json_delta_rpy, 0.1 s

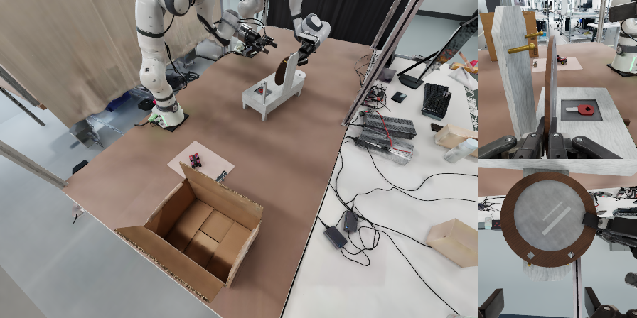R 436 -30 345, 98 -13 -18, 13 99 -1, 88. L 546 30 245, -24 -91 -34, -97 25 1, 6. Camera 853 -1111 864, -31 50 -81, 86 51 -2

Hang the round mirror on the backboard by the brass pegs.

{"left": {"position": {"x": 0.8, "y": -0.5, "z": 2.0}, "grip": 0.00}}
